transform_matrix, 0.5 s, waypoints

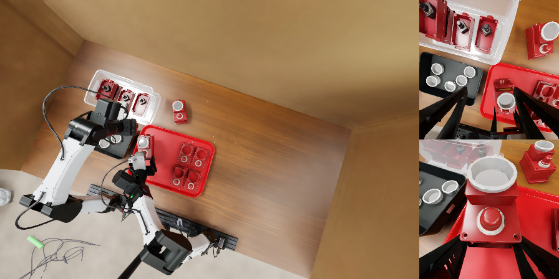R 262 170 73, 67 29 -68, 38 -93 -2, 67. L 380 256 200, 24 10 -97, 27 -96 -3, 78. Camera 365 -132 944, 10 4 -99, 34 -94 0
right matrix: 0.639 0.379 0.669 0.262 0.245 -0.925 0.290 0.170 0.729 -0.021 -0.684 0.073; gripper: 0.067
left matrix: 0.933 0.267 0.242 0.380 0.249 -0.963 0.099 0.256 0.260 -0.032 -0.965 0.200; gripper: 0.078

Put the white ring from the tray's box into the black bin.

right matrix: 0.637 0.361 0.681 0.256 0.251 -0.933 0.259 0.161 0.729 0.006 -0.685 0.048; gripper: 0.026
left matrix: 0.920 0.361 0.155 0.353 0.356 -0.932 0.059 0.211 0.166 0.001 -0.986 0.186
